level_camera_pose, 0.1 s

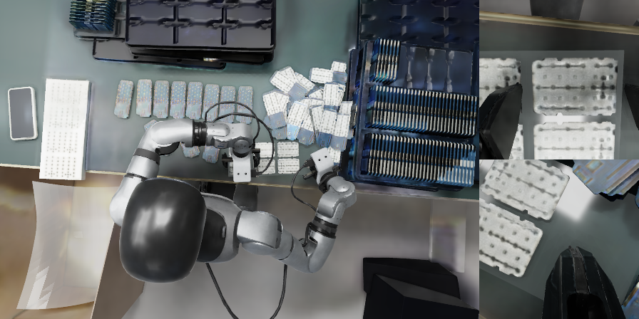R 229 792 31, -25 82 51, 90 1 43, 0. L 7 792 17, 0 90 -43, -100 -1 -3, 80. Camera 810, 0 100 5, 100 0 0
R557698258475582551590501543000 L502698254500590457400499497080

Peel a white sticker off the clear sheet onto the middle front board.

R557700258474582551591502542000 L501700254500591458400499497073
